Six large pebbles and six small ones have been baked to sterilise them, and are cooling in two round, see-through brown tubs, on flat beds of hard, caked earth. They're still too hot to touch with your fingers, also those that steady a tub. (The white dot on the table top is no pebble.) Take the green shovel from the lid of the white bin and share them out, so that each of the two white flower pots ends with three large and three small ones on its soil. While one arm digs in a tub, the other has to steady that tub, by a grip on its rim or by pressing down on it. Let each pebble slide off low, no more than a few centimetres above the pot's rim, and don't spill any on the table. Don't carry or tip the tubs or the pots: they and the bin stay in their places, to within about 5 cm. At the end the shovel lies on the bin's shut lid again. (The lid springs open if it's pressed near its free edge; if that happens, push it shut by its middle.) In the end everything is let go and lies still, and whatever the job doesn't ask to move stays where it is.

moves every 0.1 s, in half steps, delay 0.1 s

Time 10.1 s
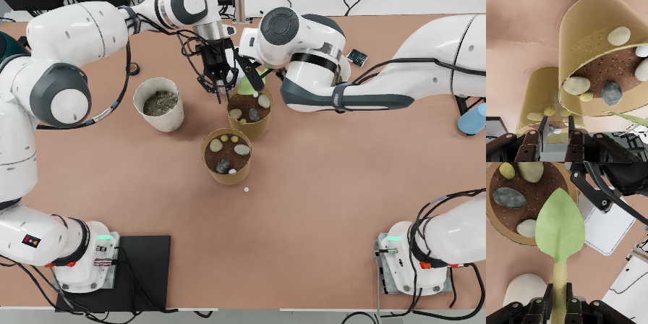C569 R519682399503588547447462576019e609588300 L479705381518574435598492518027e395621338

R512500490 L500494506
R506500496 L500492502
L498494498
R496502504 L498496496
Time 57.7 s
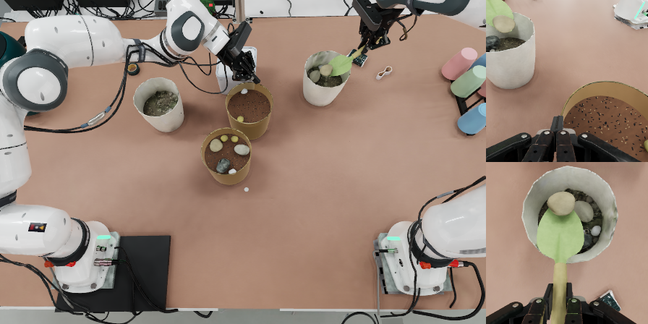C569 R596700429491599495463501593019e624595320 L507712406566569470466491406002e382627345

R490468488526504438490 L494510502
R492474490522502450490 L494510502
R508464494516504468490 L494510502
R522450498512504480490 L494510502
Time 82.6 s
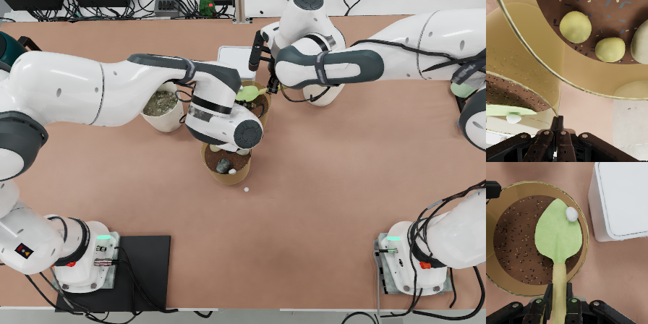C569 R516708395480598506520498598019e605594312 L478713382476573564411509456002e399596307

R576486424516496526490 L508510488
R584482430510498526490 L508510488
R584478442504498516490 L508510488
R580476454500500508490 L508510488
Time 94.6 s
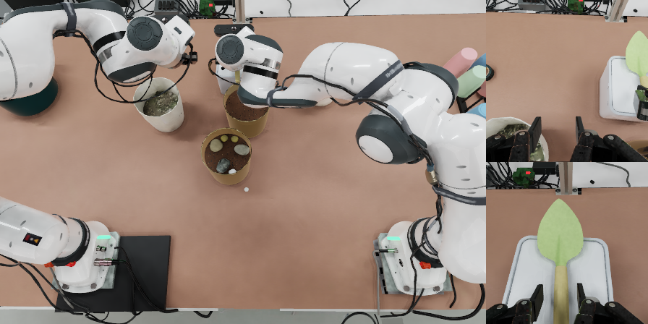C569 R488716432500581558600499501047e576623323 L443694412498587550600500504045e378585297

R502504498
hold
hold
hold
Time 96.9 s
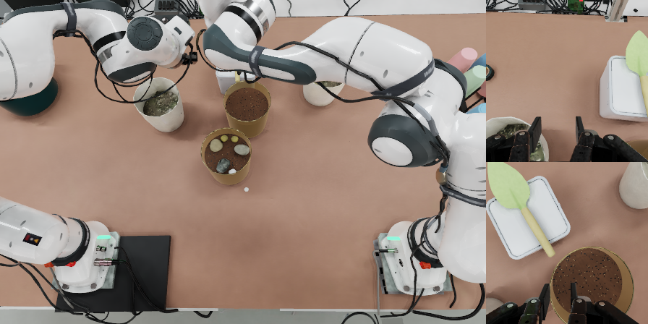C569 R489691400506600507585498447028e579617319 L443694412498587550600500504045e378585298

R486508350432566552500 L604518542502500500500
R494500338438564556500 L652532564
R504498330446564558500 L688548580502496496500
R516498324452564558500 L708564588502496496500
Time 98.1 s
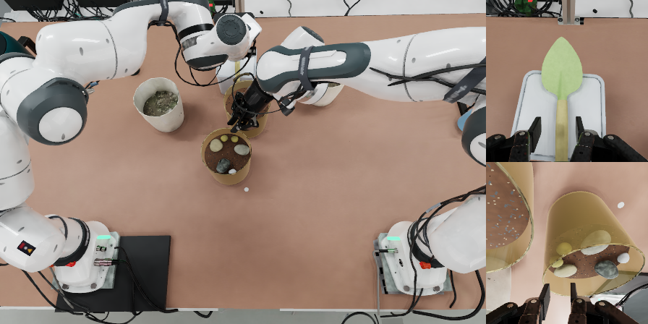C569 R485704358442577471533490406028e601594308 L487709431499586551600501502045e401612327

R492476494500500510500 L508500498504496500500
R492476492500500510500 L508504496
R494478494500500508500 L508506496
R500486494 L504504498
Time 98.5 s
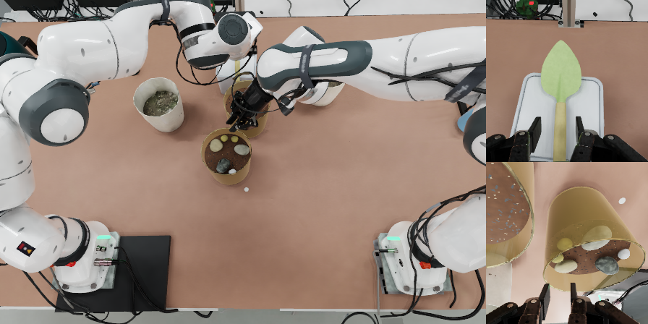C569 R484702358440575471533491406028e602593308 L488708432498585552600501503045e402612326

R502492496 L502504500
R502498496
L498502502
hold
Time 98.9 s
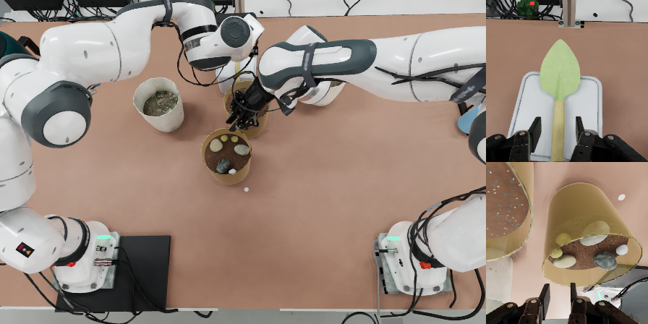C569 R484701357439574472533492406028e602593307 L488708431497585553600501504045e403612326

hold
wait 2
L500518504500500498493
L498536506500502498493
L498554508500502498494
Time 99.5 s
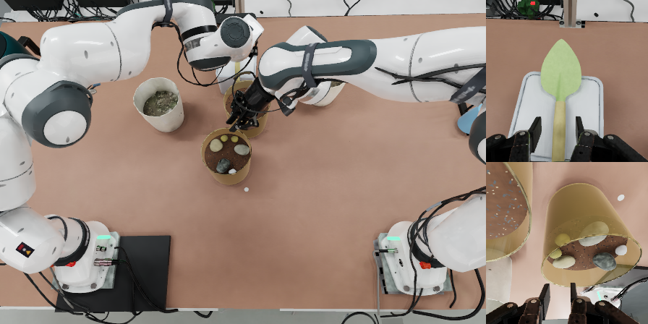C569 R484701357439574471533491406028e603593307 L488709431497585553600501504041e403613326

L498564508
L500558506
L502546504
L506528502
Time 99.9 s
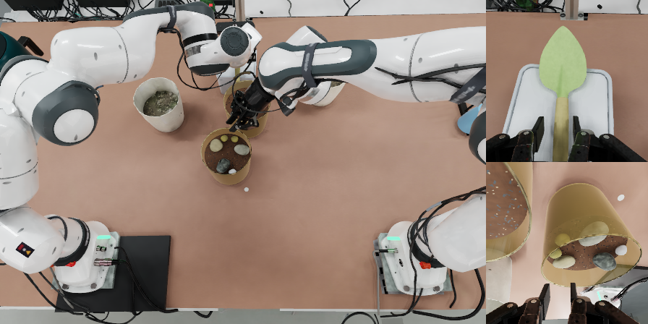C569 R484701357439574471533491406028e603593307 L487718432497585552600501504038e404616328

L508514502
L508504502
L508502502
L506502502
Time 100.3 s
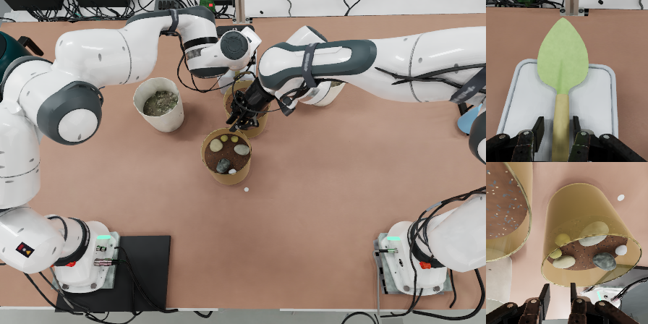C569 R484701357439574471533491406028e603593307 L487721432497585552600501504038e404617329

L506502502
L506502502
L506502502
L506502500
L504502500
hold
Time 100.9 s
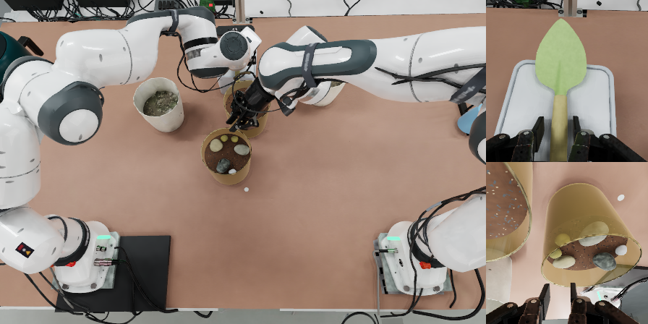C569 R484701357439574471533491406028e603593307 L487721433498585553600500503038e405617329

hold
hold
hold
L500502500498500500462
L500504500498500500462
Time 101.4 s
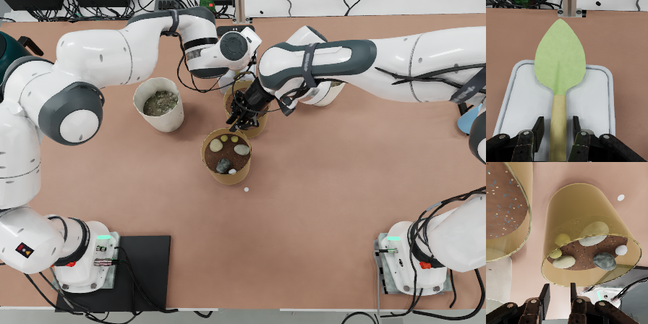C569 R484701357439574471533491406028e602593307 L487721433498585553600500503037e405617329

L500504500498500500464
L498506498498500500481
L498506498498500500481
L498506498498500500481
L498506498
L498506498
L492482498496504502490
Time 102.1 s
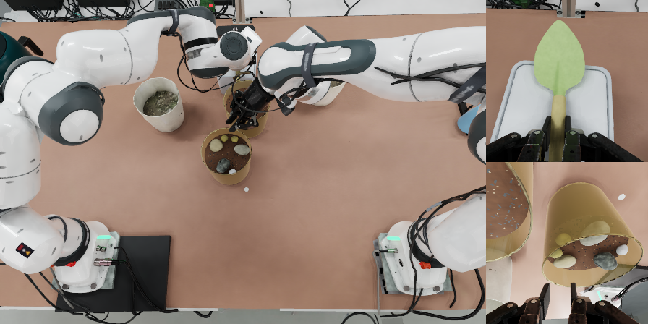C569 R484701357439574471533491406028e602593307 L488721433499585553600500503019e404617329

L484458496494510504490
L462420478488522508490
L442382460484534512490
L410376410484544518490
L380386360484550524490
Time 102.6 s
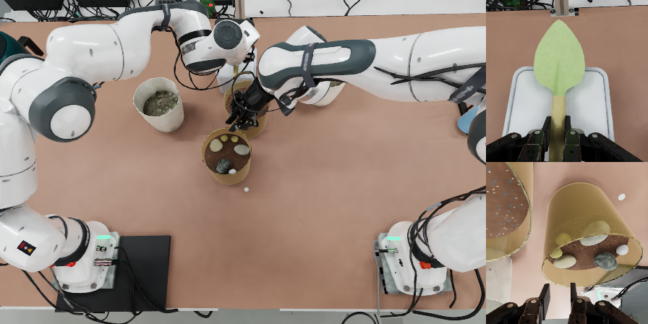C569 R484701357439574471533491406028e602593307 L486715433502587549600501493019e400613328

L360410316484554528490
L352426294482558530490
L346434290484560530490
L342434298486560530490
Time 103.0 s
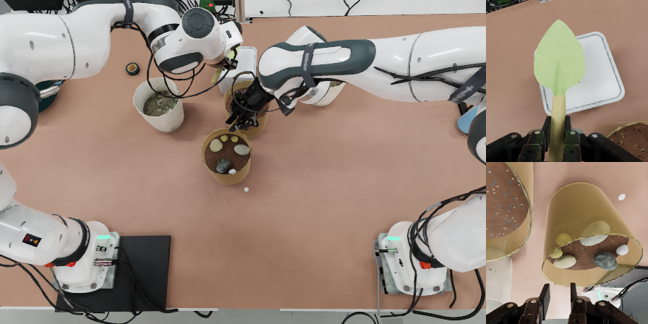C569 R484701357439574471533491406028e602593307 L473704413505592538594509466019e388596316

L342436310490562532490
L344436320494564534490
L346438334500570538490
L348442344504574542490
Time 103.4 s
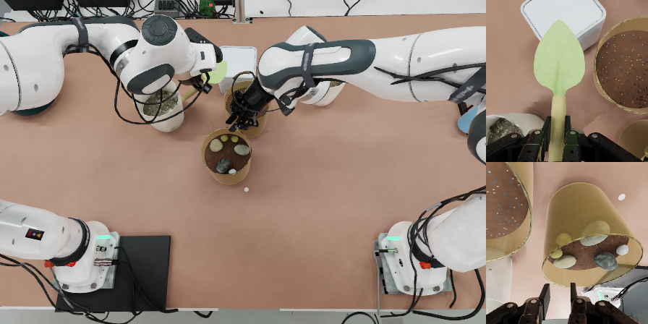C569 R484701357439574471533491406028e602593307 L456697388503596528576516437019e379584291

L358442352508578544490
L368442358510580544490
R480494510 L382440362510582544490
R458490520 L392440366510582542490
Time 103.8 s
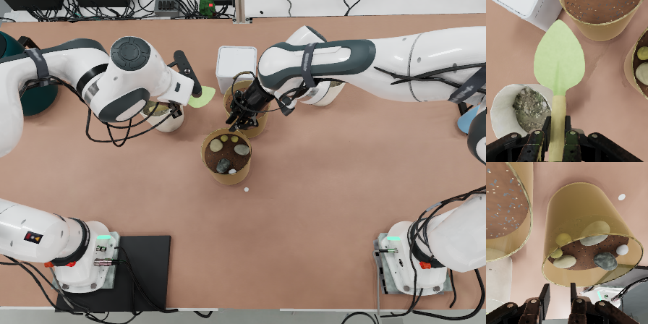C569 R484701357439574471533491406028e602593308 L440690369494595529540529413019e372581265

R436496532 L424444382512586542490
R420510540 L450450398514588542490
R438534532 L508464440518592540490
R460550522 L554478480524592540490
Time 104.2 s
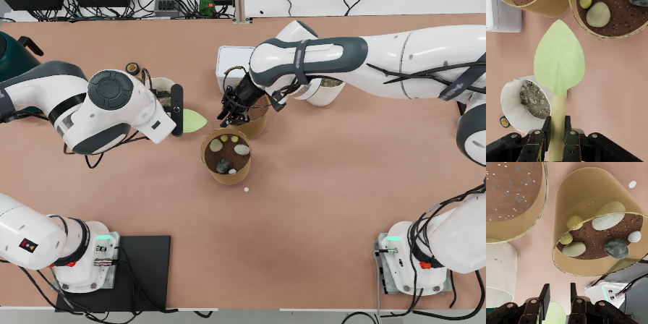C569 R476699360438573472533492406028e599596310 L434683354490592537493537407019e361585247

R482546514 L574490506522578534490
R496530510 L578502516518564528490
R500512508 L552506516508540520490
R502500508 L528502516504524512490
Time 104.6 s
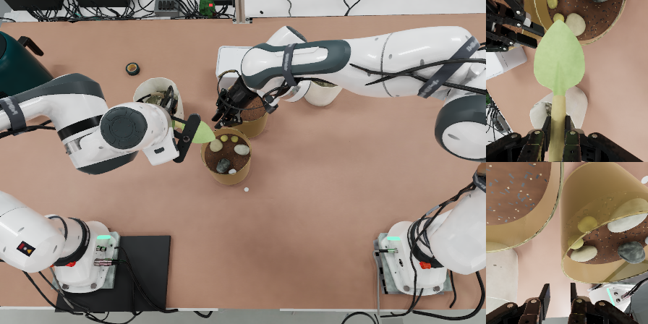C569 R472705362438573471533491406028e595600315 L444681352493586550455542421019e360585246

R502498504 L508496516502512508490
L498490514504508506490
R502504498 L492488514504506504490
R502504498 L490488514506506504490
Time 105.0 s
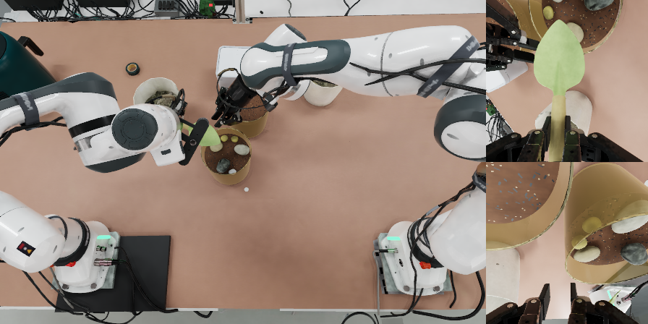C569 R472704363439574472534492406028e595600315 L448682352494586550449540424019e362584250

R502502498 L490490510504504504490
L490490506
L492492502
L494492500
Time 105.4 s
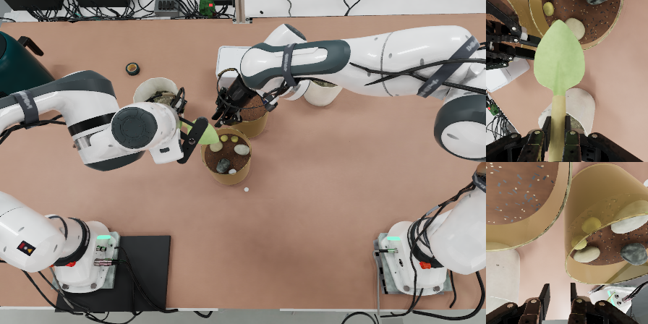C569 R472704363439574472533492406028e595600315 L447682354493586551447540425019e362584250

L494494498
L494494498
L494496498
L494498498
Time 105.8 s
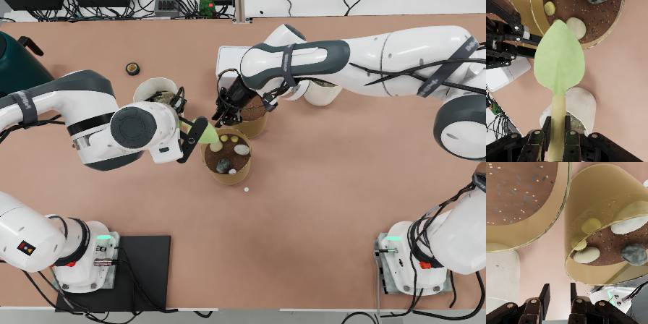C569 R472705363439574472533492406028e595600315 L447681354494585552447541426019e362584249

L494502498
L494504496
L494504496
L496504496
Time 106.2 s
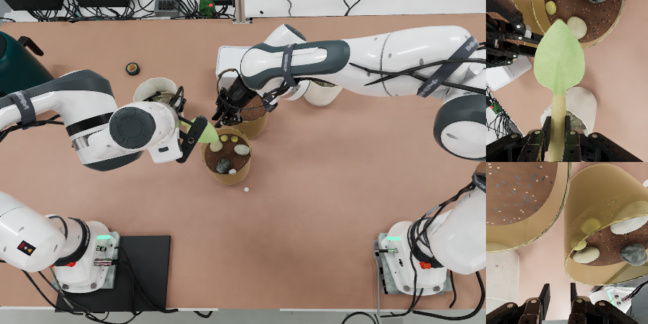C569 R472705363439574472533491406028e595600315 L447680354493585552447541426019e362584249

L498504498
hold
hold
hold
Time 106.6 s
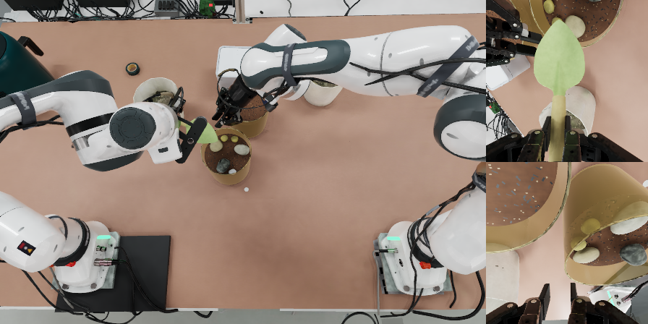C569 R472705363439574471533491406028e595600315 L446681354493585552447541426019e362584249

hold
R500506498
R500510498
R500522494
R500534492
R500542490
R500548492
R500540494
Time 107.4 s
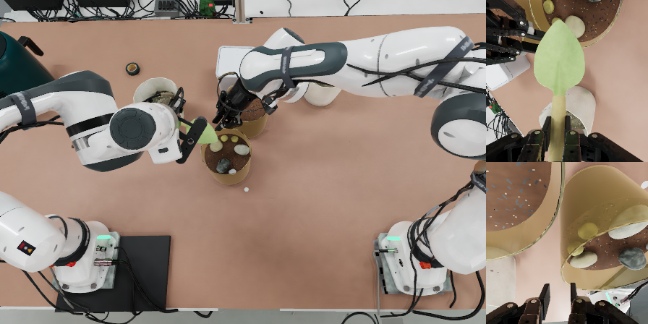C569 R472708361440574470534490406028e595601316 L446681354493585552447541426019e362584249

R500532496
R500520498 L492498486
R500510500 L482494472500502498490
R500504502 L486502454500504496490
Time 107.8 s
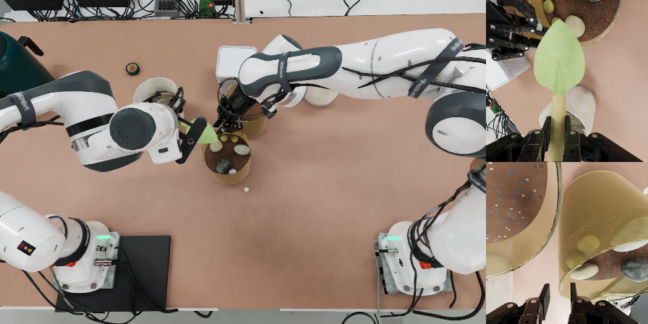C569 R473713361440574470534489407028e594603318 L446681354493585552447541426019e361584248

L492510440498506494490
R500502502504502504473 L526522460496506494490
R500502500502502502473 L558532490496506494490
R500502498500500502474 L574536510494502494490
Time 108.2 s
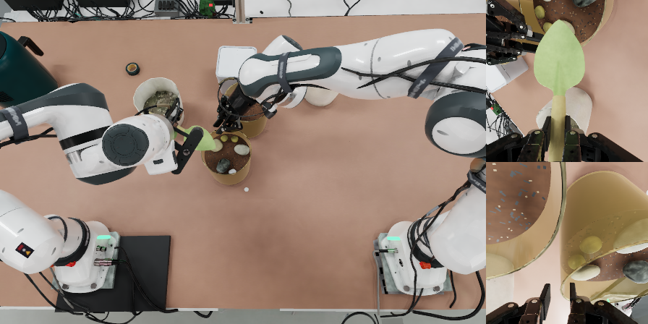C569 R473713361440574471534491406018e594603318 L446682348495584553444542428019e359586245

R500500496500500502492 L580540522494500494490
L566534522492498496490
L554528520492496496490
R500500496 L540518514494496496490
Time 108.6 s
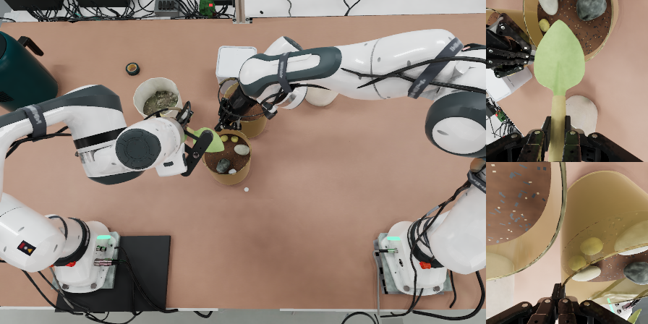C569 R473713361439574471534491406003e594603318 L452685349497584554443542429019e363584248

R500502496 L532512512496496496490
L526508508
L524508506
L522508506
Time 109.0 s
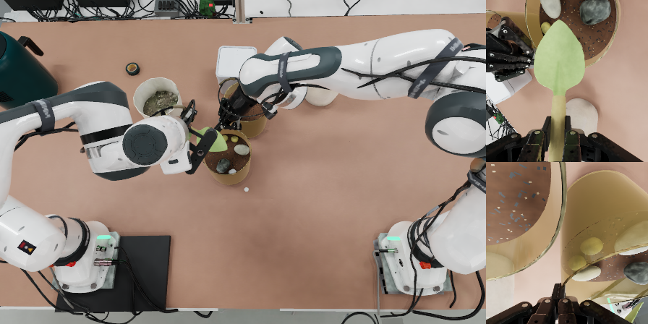C569 R473713361439574471534491406003e594603318 L454686350497585553444542429019e365583251

L516510506
L510508504
L504504502
hold
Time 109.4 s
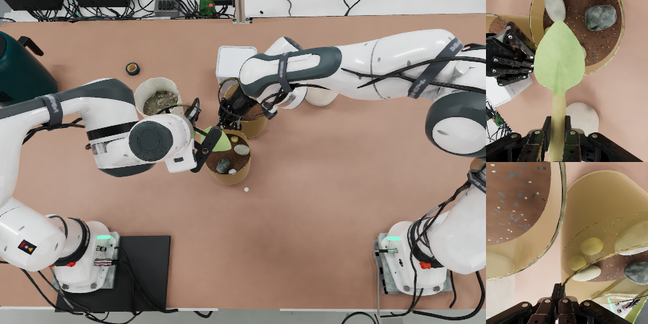C569 R473713361439574471534491406003e594603318 L456687350497586551445542427019e367582254

L498496498
L496494498
L496496498
L496496498
L496496498
L496496498
L494496498
L494496498
L494496498
L494496498
L494498498
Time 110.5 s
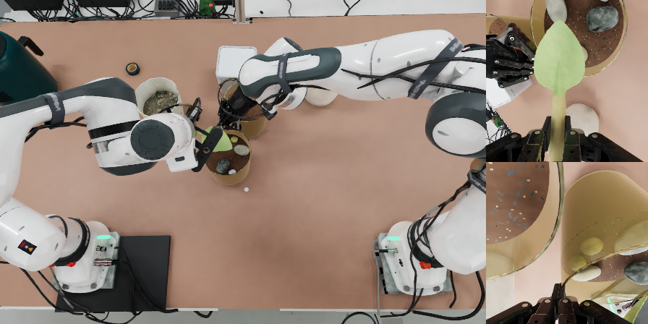C569 R472713361439574471534492406003e594603317 L457687351497586551445542427019e368582255

L494500498
L494502496
L494504496
L496504498
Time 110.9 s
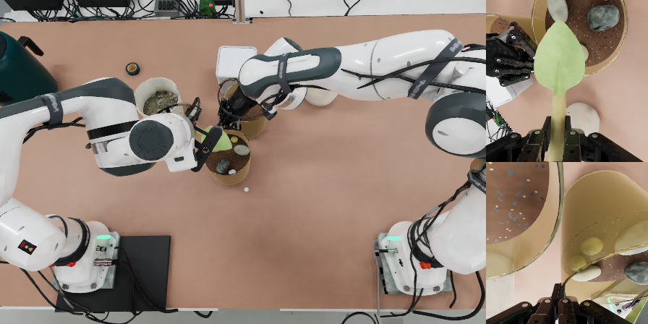C569 R472713361439574471534492406003e594603317 L456686351497586552445542428019e367582254

L500502498
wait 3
L500518498492496492490
L496534500486490486490
L494564498480488480490
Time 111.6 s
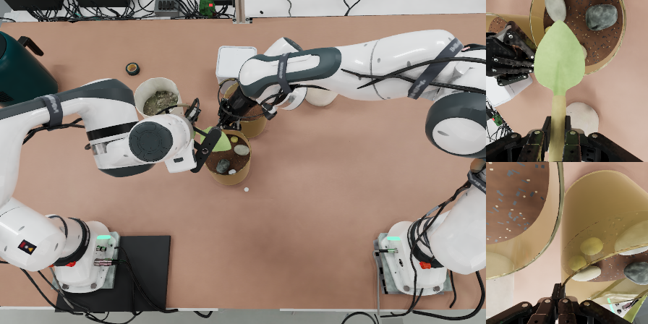C569 R472713361439574471534492406003e594603317 L456687350497586551446542427019e367582254

L494588498478486478490
L498594498482490484490
L504592498484492490490
L510576496490492496490
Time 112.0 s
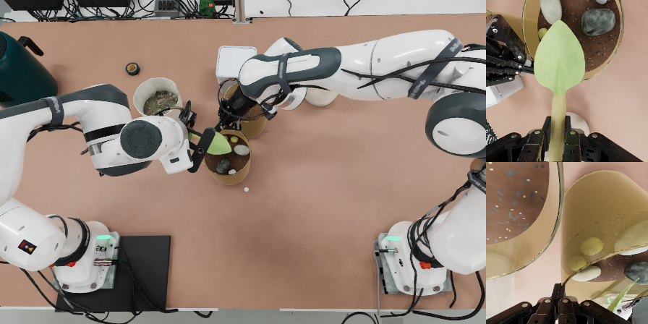C569 R472713361439574471534492406003e594603317 L454696350502589546454542422019e368582256

L514562494494492498490
L518550480496490494490
L518542468498486492490
L516534464498486490490
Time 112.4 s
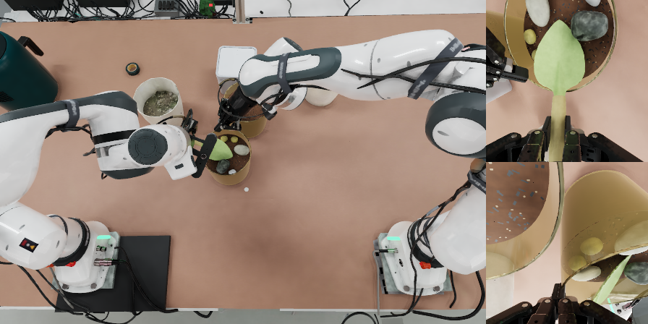C569 R472713361439574471534492406003e594603317 L454704347502589545458541419019e371581260

L514528464498488490490
L512524468498492492490
L510520470498494492490
L512516470498496494490
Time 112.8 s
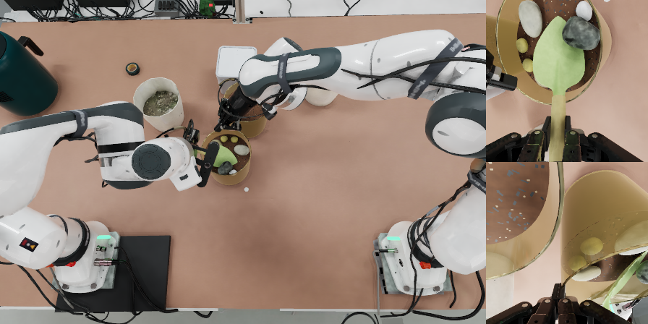C569 R472713361439574471534492406003e594603317 L456707341503589545465543417019e372582259

L514512466
L518508464
L520504462500498500490
L518502460
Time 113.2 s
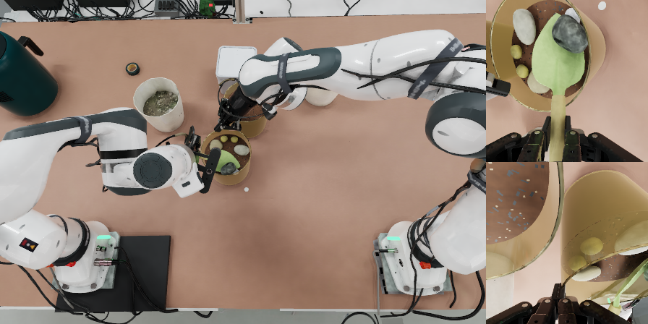C569 R472713361439574471534492406003e594603317 L458709337504589545466543416019e372582258

L518500460
L514498470
L512498480
R502502508 L510498486
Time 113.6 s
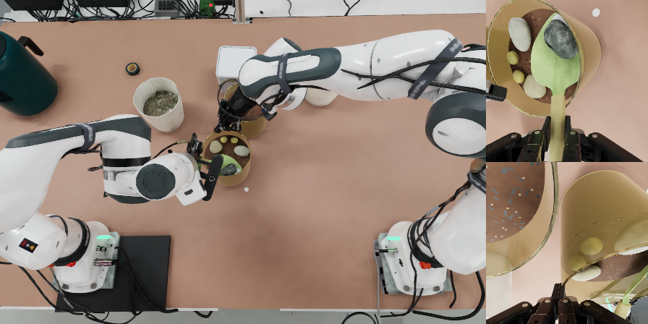C569 R472713360439574470534491407003e594603317 L459709333503589546467544417019e372582257

R502502510 L510500488
R502502510 L510500488
R502500510 L510500488
R502500510 L510500488
R502500510 L510500488
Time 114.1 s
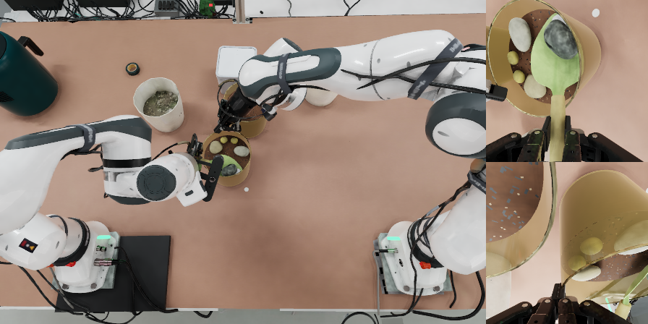C569 R472713360439574470535491407003e594603317 L459709333503589546467544416019e372582257

R502500510 L506502492490498500490
R502500510 L504504498482498498490
R502500510 L502504502476498498490
R502500510 L498506508472498498490
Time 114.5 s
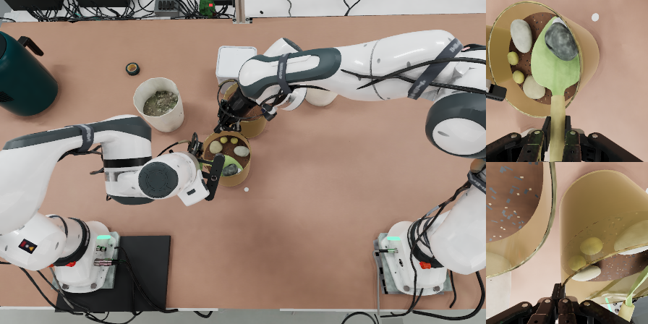C569 R472713359439574470535491407003e594603317 L460708331503590543471541414019e371582257

R502500510 L494508512470498500490
R502500510 L494512514468498500490
R502500510 L494514514468498502490
R502500510 L494516514468498502490
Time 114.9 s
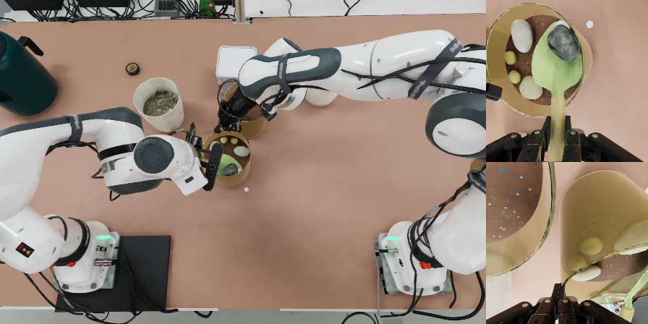C569 R472713359439573470534491407003e594603317 L459707332504595531475531408019e370581260

R502500510 L496516514468498504490
R502500510 L496516512468498504490
R502500510 L496516512468498504490
R502500510 L496516512468498504490
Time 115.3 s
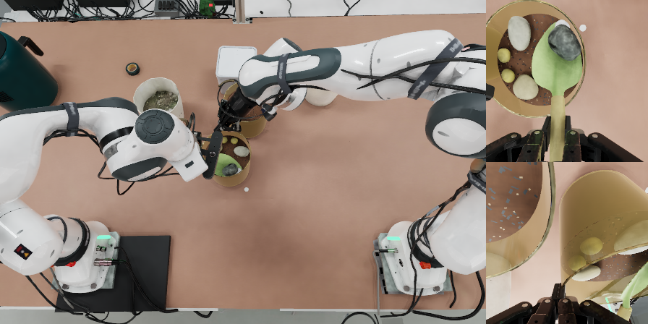C569 R472713359439573470534491407003e594603317 L459707333503598517478517404019e371581265

R502500510 L496516512468500504490
R502500510 L498516512468500504490
R502500510 L498516510468500504490
R502500510 L498516510468500502490
